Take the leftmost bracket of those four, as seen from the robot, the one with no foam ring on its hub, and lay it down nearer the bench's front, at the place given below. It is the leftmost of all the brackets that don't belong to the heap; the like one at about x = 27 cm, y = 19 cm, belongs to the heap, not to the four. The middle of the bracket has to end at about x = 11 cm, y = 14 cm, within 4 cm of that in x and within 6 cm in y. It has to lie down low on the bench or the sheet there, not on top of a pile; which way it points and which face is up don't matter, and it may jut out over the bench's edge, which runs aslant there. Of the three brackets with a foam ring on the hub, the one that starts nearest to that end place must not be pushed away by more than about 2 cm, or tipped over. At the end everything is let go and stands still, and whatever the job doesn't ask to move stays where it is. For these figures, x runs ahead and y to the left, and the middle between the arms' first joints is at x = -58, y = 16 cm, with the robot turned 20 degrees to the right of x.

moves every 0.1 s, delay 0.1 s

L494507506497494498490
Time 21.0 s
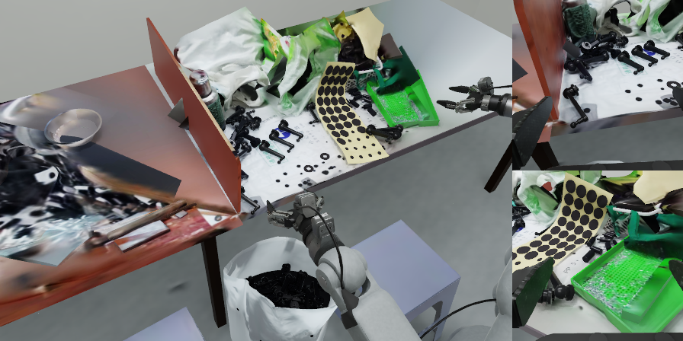C547 R643710532425524561564503577101e755726419 L512714428467526591594498535100e582723288

L488515511495489497490
L490515518495488496482e485507522
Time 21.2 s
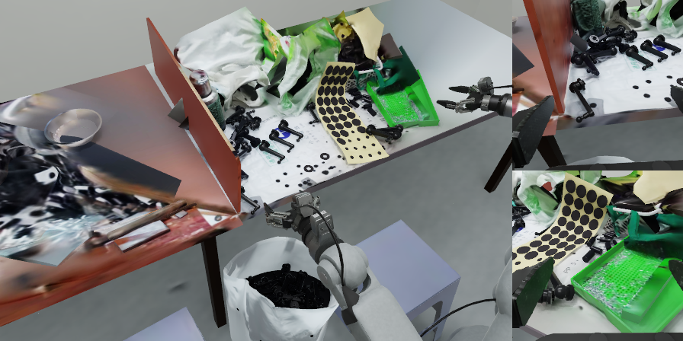C547 R643710532425524561564503577101e755726419 L509717429461530587591498541095e581724291

L487517518494486496487e473497520
L488518518493487496481
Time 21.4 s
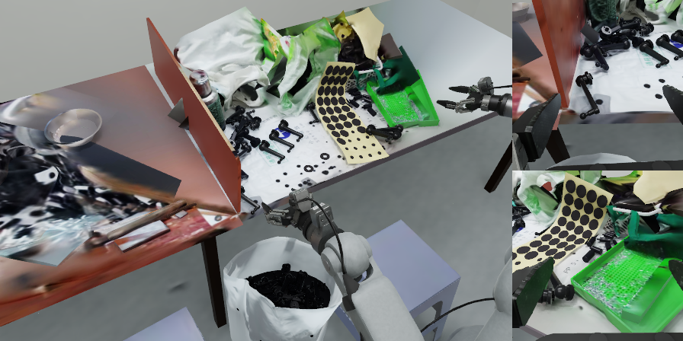C547 R643710532425524561564503577101e755726419 L506720432453535581586496551085e578726295

L488520518493488496487
L494511513496493498492e474489513
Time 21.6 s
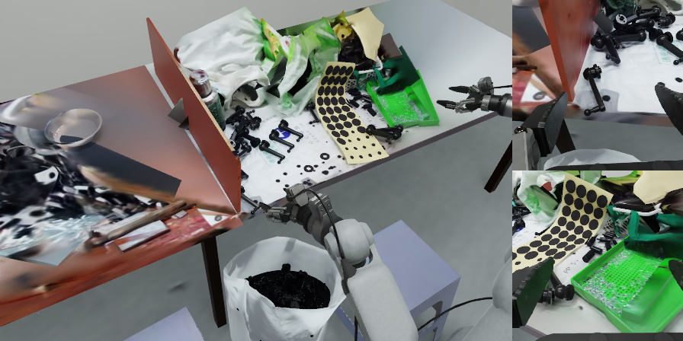C547 R643710532425524561564503577101e755726419 L503724435446541574580496560074e572724300

L494510511496494498487e481493515
L490513508495492498488
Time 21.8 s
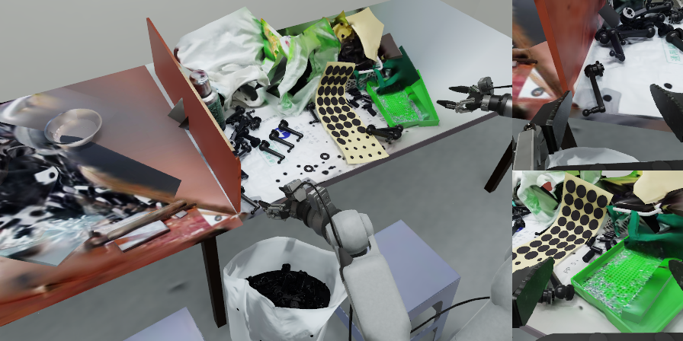C547 R643710532425524561564503577101e755726419 L502726437443544570576497564068e567723304

L492512511496492498492
L496507508498495498500e486495513
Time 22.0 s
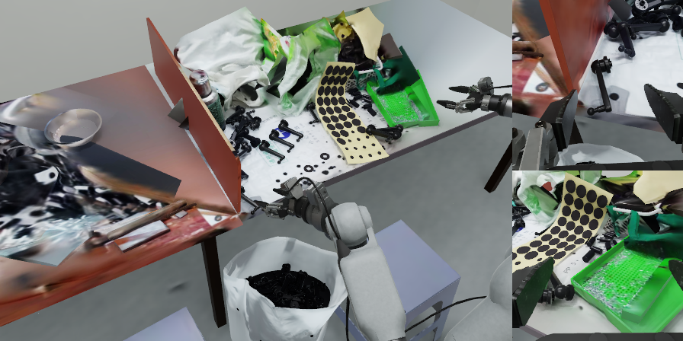C547 R643710532425524561564503577101e755726419 L500729439439547564572498569059e565724308

L497506507498496498490e485491509
L493506503497496499490
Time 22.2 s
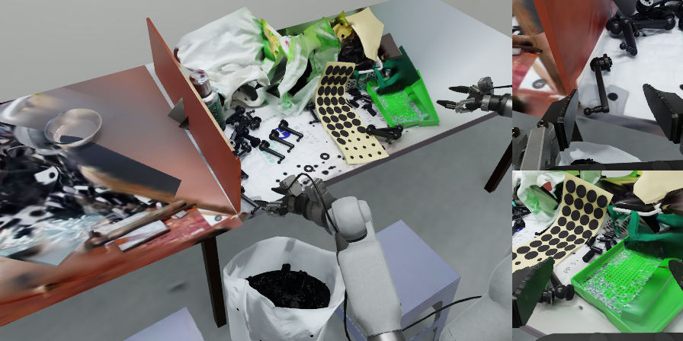C547 R643710532425524561564503577101e755726419 L499730440438549561569498572057e563723311

L496506505498497499493
L496506504498496499500
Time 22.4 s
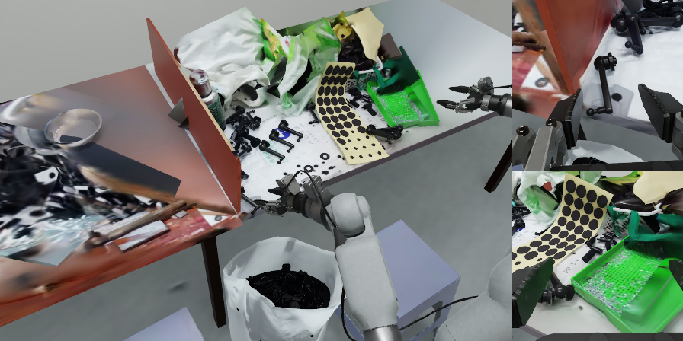C547 R643710532425524561564503577101e755726419 L498731441437550559567499574049e561723314

L497506504498496499500e485488506
L496505505499497499500e480483503
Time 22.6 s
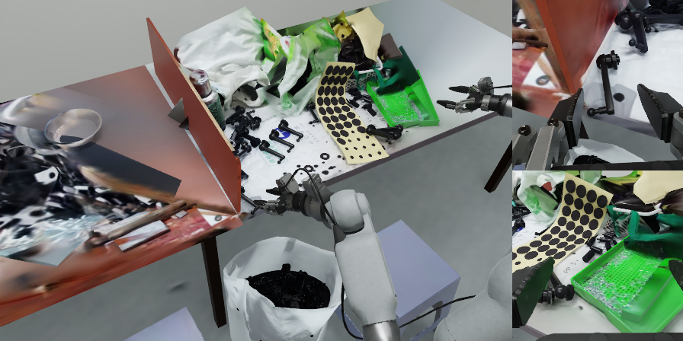C547 R643710532425524561564503577101e755726419 L497733442435552556565499576048e560723316

L495504502498498500500
L498503502
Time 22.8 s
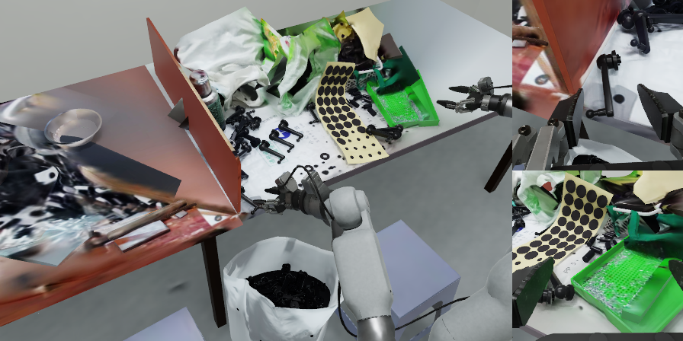C547 R643710532425524561564503577101e755726419 L496733442434552554563499577048e557720316

Le495495501
Le495495499
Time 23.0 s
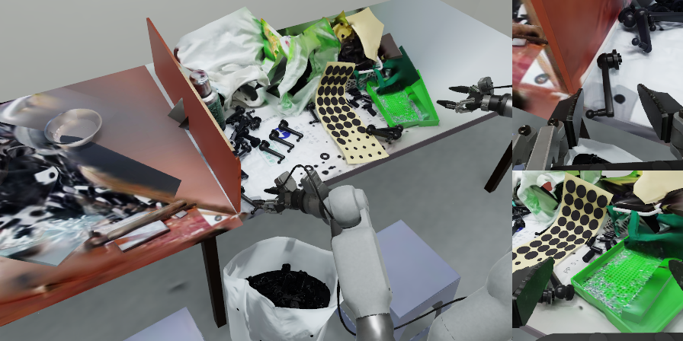C547 R643710532425524561564503577101e755726419 L496734443434553554563499578048e556719317

hold
hold
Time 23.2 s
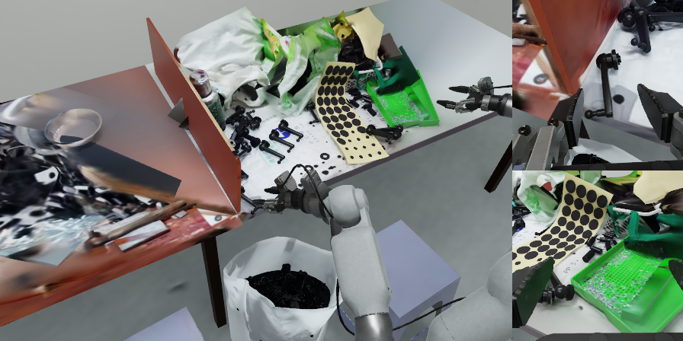C547 R643710532425524561564503577101e755726419 L496734443434553554563499577048e556718317

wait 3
L496505503500499500494
L492510506499499500494
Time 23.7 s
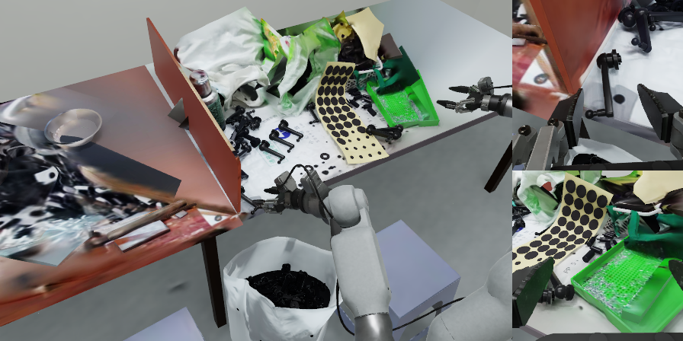C547 R643710532425524561564503577101e755726419 L496734443434553554563500578048e556718317

L489516510499500500486e488488504
L486518512500500501489e485484504
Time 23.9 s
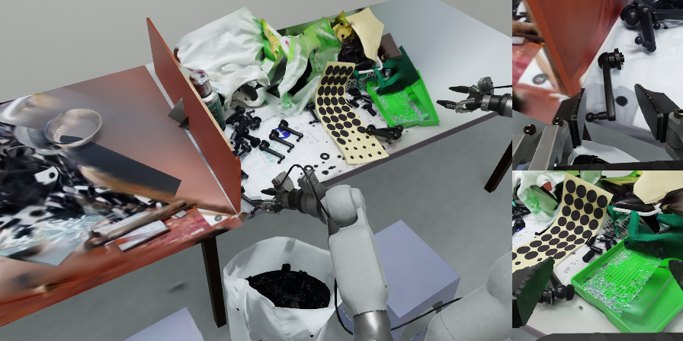C547 R643710532425524561564503577101e755726419 L494736445434553553562500578042e555718319

L484519510499500501492
L486519510
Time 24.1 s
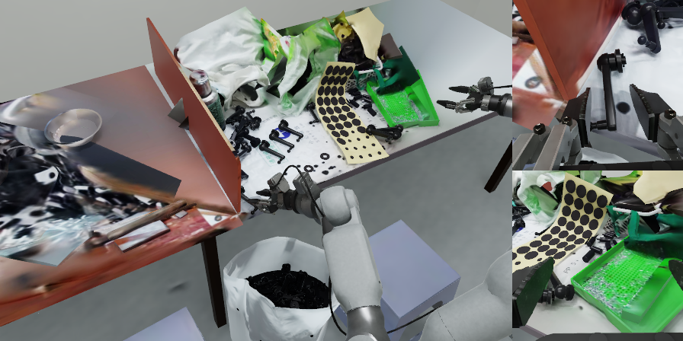C547 R643710532425524561564503577101e755726419 L491740447433552553562500578034e552715320

L489514508
L493511506e491491504
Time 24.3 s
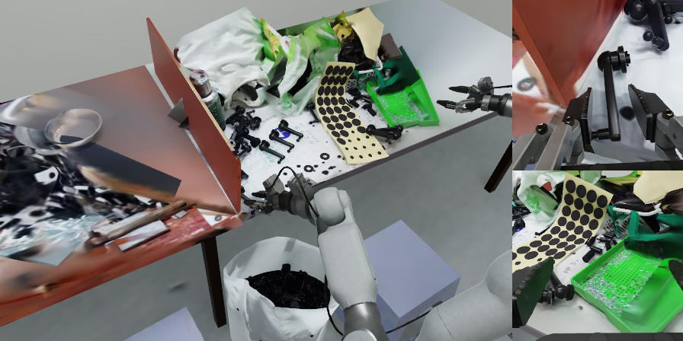C547 R643710532425524561564503577101e755726419 L488743449433553553562500578032e551715321

L497505504500500500467e491490501
L498501501499500501467
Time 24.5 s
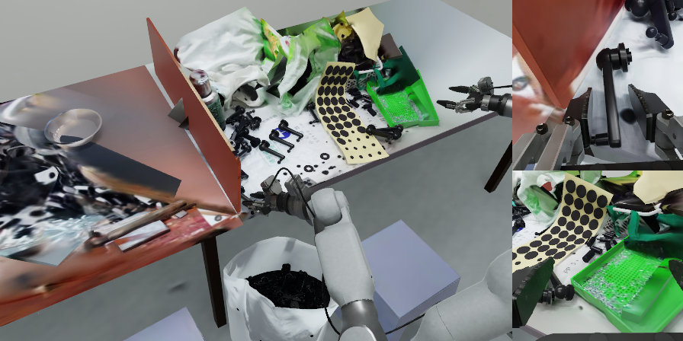C547 R643710532425524561564503577101e755726419 L487745450433553553562500578026e550714322

L501500501500500500480
L501501500500500500490
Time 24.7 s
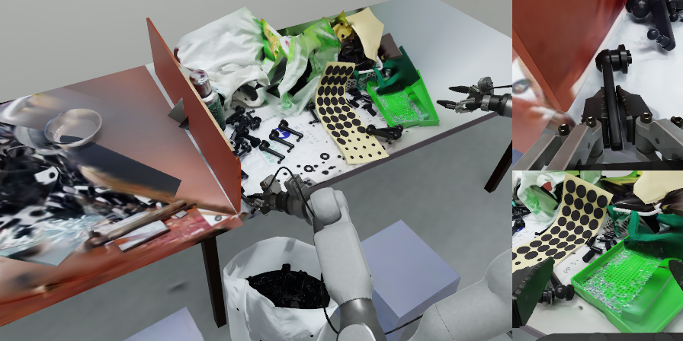C547 R643710532425524561564503577101e755726419 L487745450433552553562501578010e549713322

L501501500500501500490
L501501500500501500490
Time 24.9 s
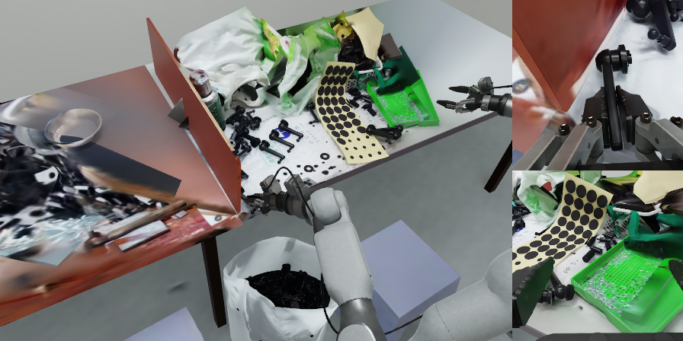C547 R643710532425524561564503577101e755726419 L487745450433552553562501578010e549713322

L504491502
L507481504
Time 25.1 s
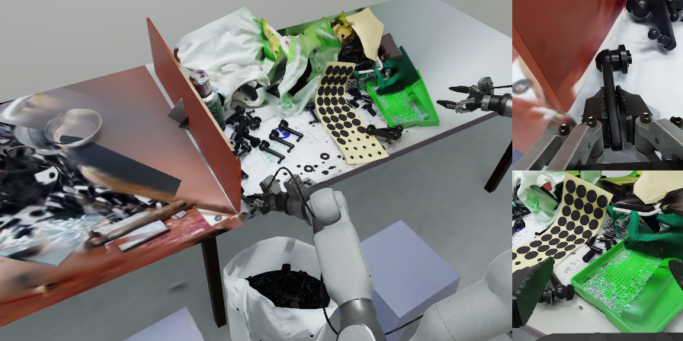C547 R643710532425524561564503577101e755726419 L487745450433553553562501578010e549712322

L515475511
L521477516e493494515
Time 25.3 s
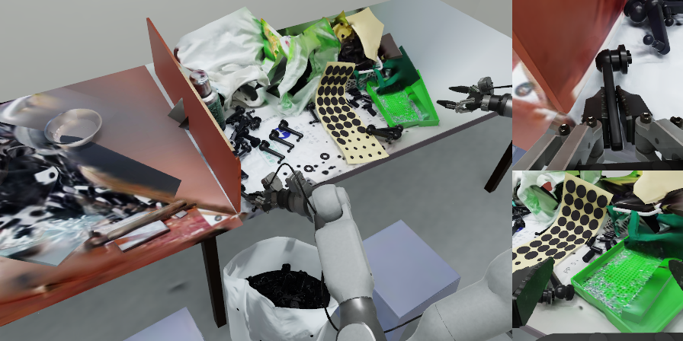C547 R643710532425524561564503577101e755726419 L488741450433553552562501578010e548712323

L517487513e493493510
L505494506
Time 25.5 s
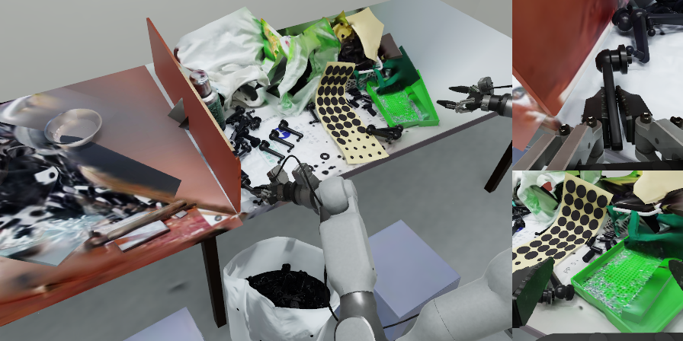C547 R643710532425524561564503577101e755726419 L492737453433553553562500578010e548711325

hold
hold
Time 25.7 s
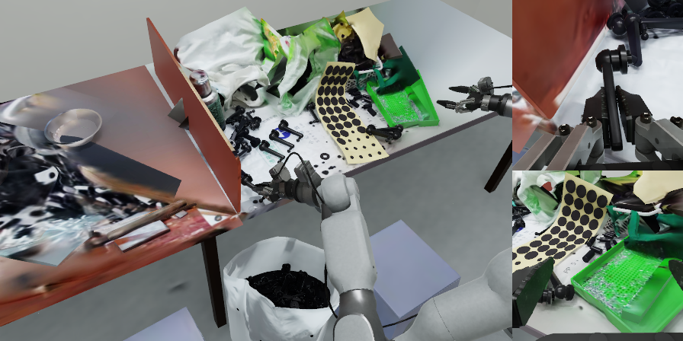C547 R643710532425524561564503577101e755726419 L493737454433553553562501578010e547711326

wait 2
L509499506
L517498511
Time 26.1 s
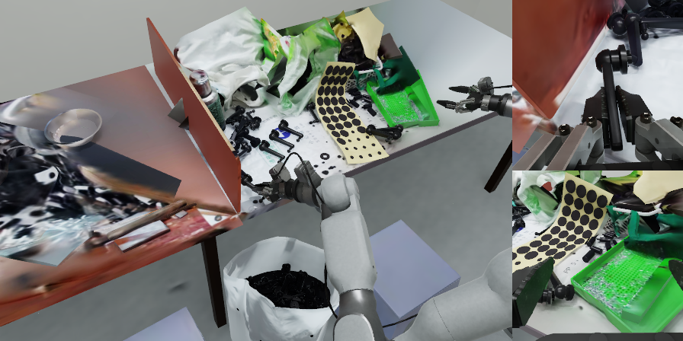C547 R643710532425524561564503577101e755726419 L493737454433553553562501578010e547711326

L528498518
L531499521e499502521
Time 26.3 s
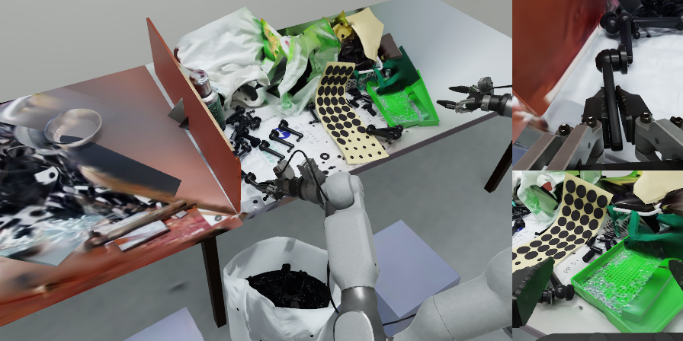C547 R643710532425524561564503577101e755726419 L497737456433553552562501579010e548712329

L526499518e496497517
L525500517
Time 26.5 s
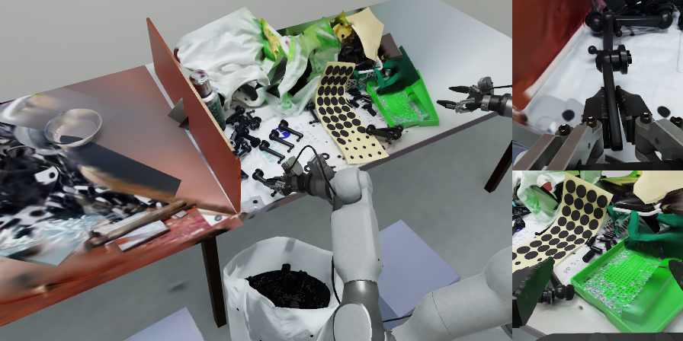C547 R643710532425524561564503577101e755726419 L502737460433553553562500578010e548713333

L526502518500500499490
L528503518
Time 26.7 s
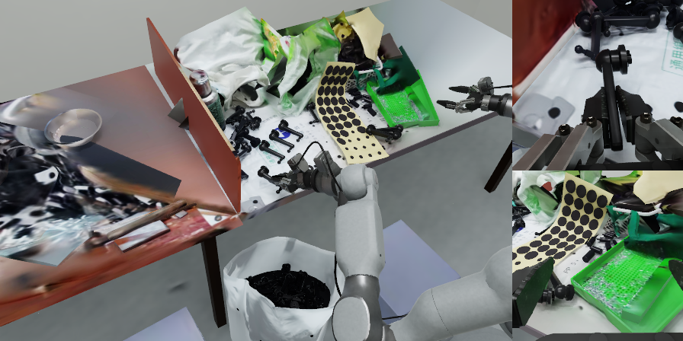C547 R643710532425524561564503577101e755726419 L507737463433553552562501578010e548713336

L515501510e499498511
L511505507e498497506
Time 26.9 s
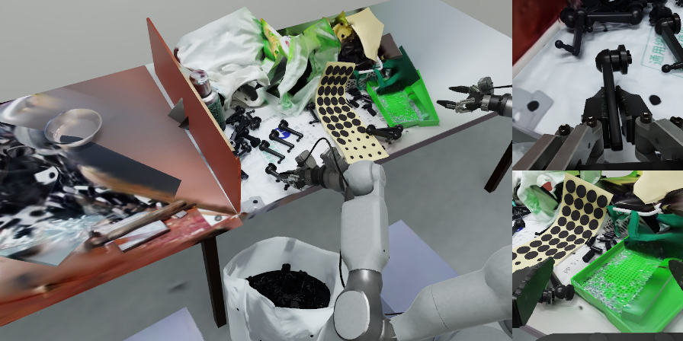C547 R643710532425524561564503577101e755726419 L512737466434553553562500578010e549715340

L508508506
L510510507
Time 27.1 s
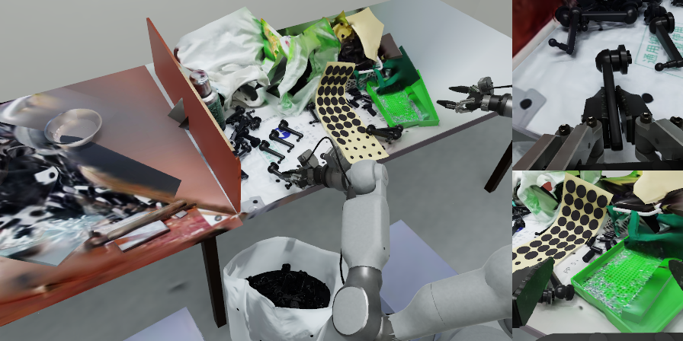C547 R643710532425524561564503577101e755726419 L514738468434553553562500578010e549714341

L508509505
L507508503
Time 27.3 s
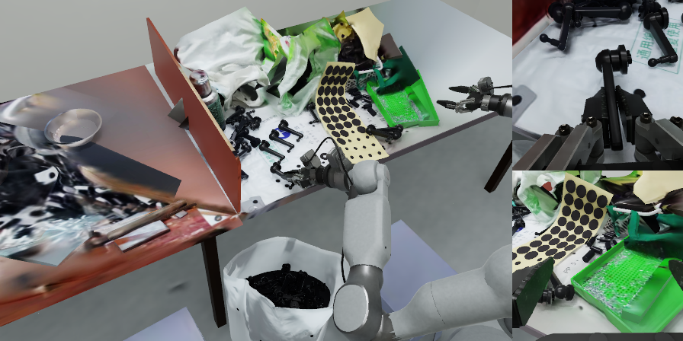C547 R643710532425524561564503577101e755726419 L515740469434553553562500578010e550715343

L504505501
L502506501
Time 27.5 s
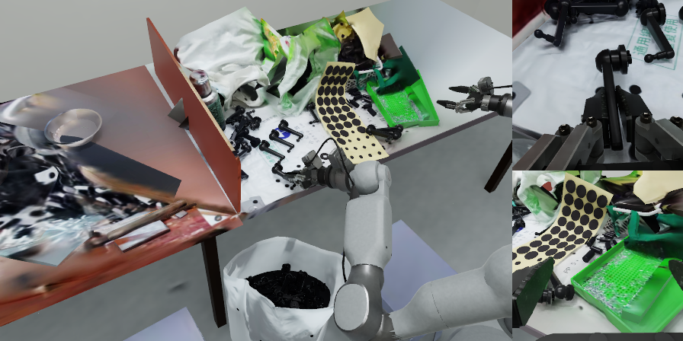C547 R643710532425524561564503577101e755726419 L516741470434553553562500578010e550715343

L501507500
L502509500e498498499
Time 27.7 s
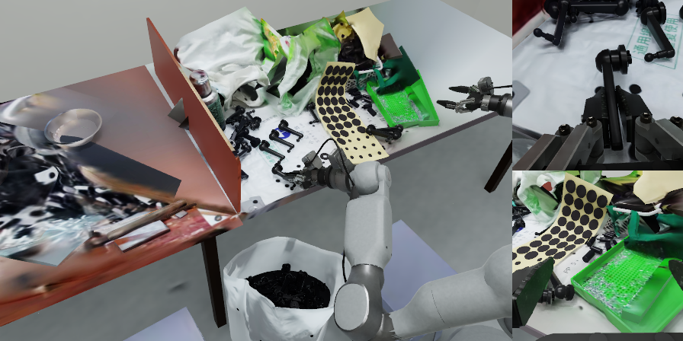C547 R643710532425524561564503577101e755726419 L516742470434553553562500578010e550716343

L502509500e498498499
L501505500
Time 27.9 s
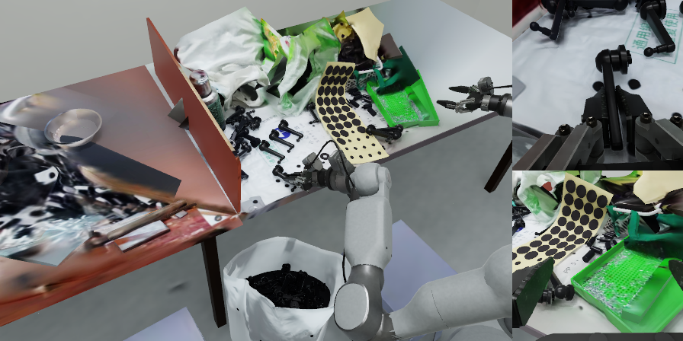C547 R643710532425524561564503577101e755726419 L517744470434553553562500578010e550715343

hold
hold
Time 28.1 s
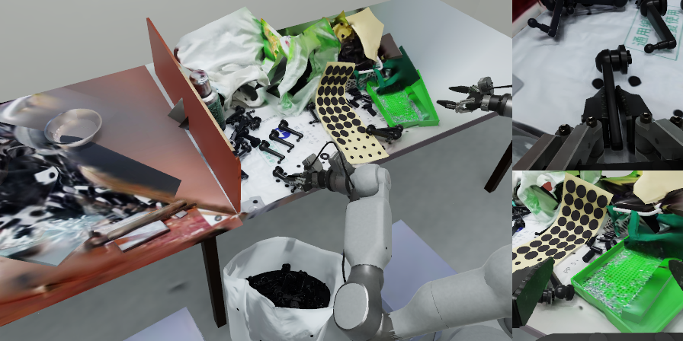C547 R643710532425524561564503577101e755726419 L517744470434553553562500578010e550715343

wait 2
L500501500500500500523
L500501500500500500523
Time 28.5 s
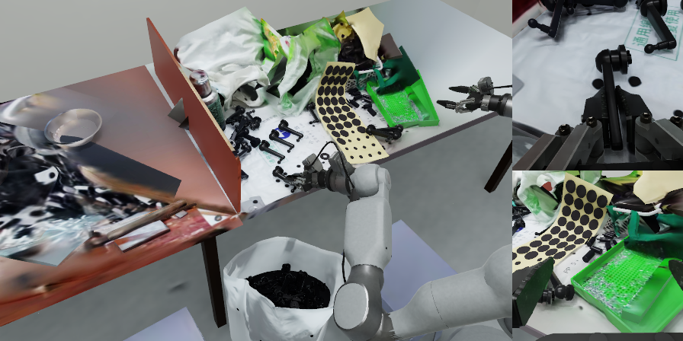C547 R643710532425524561564503577101e755726419 L517744470434553553562500578011e550715343

L501501500500500500518
L501501500500500500505
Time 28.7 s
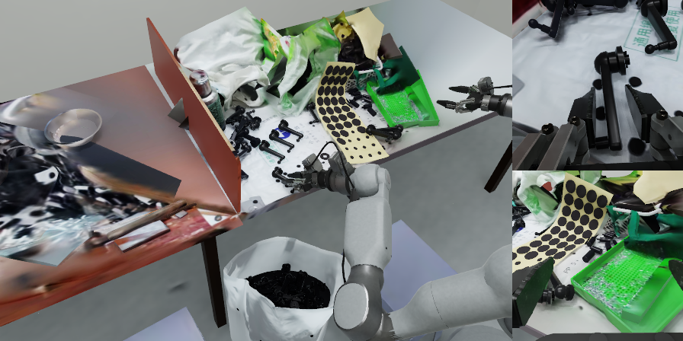C547 R643710532425524561564503577101e755726419 L517744470434553553562500578029e550715343

hold
hold
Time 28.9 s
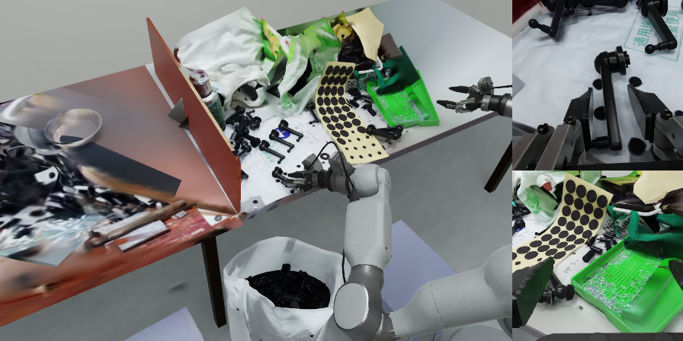C547 R643710532425524561564503577101e755726419 L517744470434553553562500578031e550715343

hold
L503492499500501500506
L505483497500500500506
L506472494501500500517
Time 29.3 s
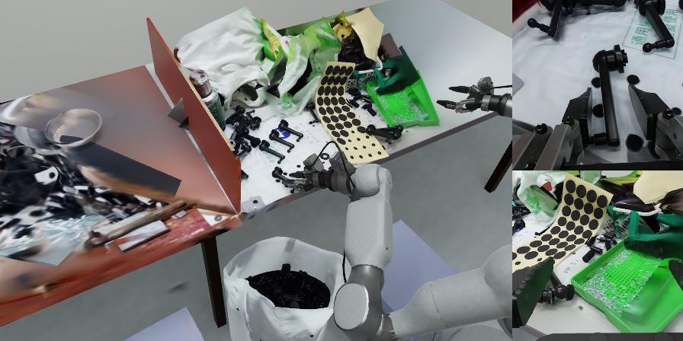C547 R643710532425524561564503577101e755726419 L518743469434553553562500578034e550715343

L509467494501500500514
L509469494501500500509
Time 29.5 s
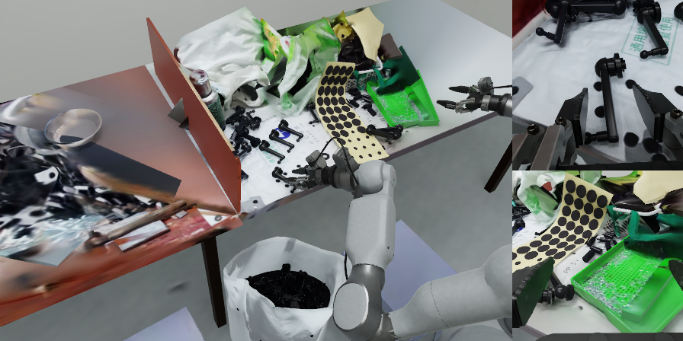C547 R643710532425524561564503577101e755726419 L519738468434554552562500578044e549714343

L509474496
L505485497
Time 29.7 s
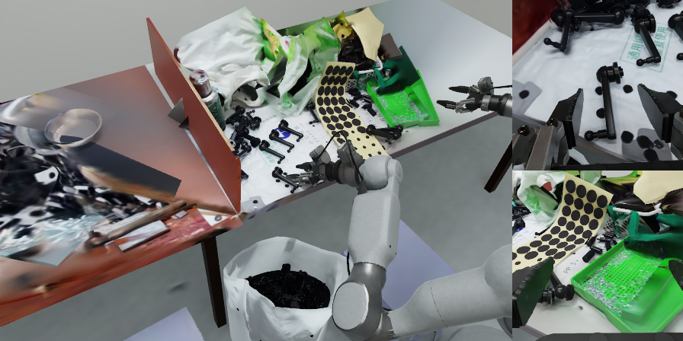C547 R643710532425524561564503577101e755726419 L521733466434554553562500578049e549714343

L501493499
hold
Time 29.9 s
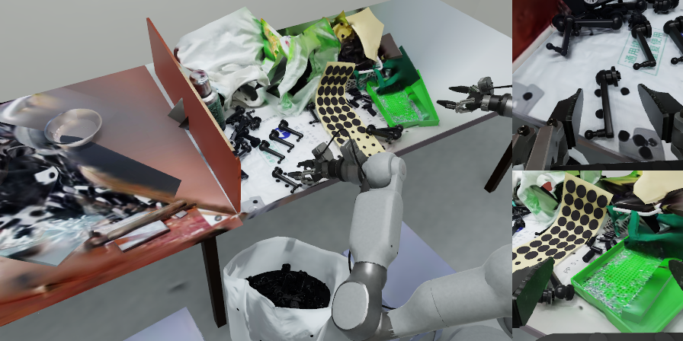C547 R643710532425524561564503577101e755726419 L522730466434553553562499578049e549713343

hold
hold
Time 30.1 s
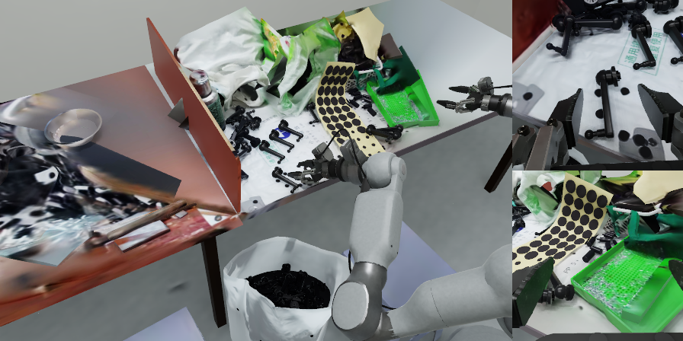C547 R643710532425524561564503577101e755726419 L522730466434553553562499578049e549713343

hold
hold
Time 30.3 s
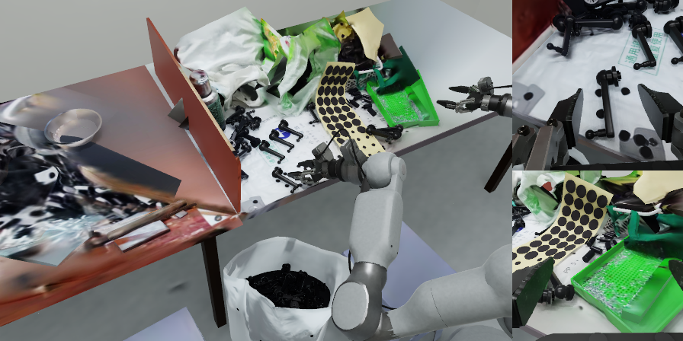C547 R643710532425524561564503577101e755726419 L522730466434553553562500578049e548713343

hold
hold
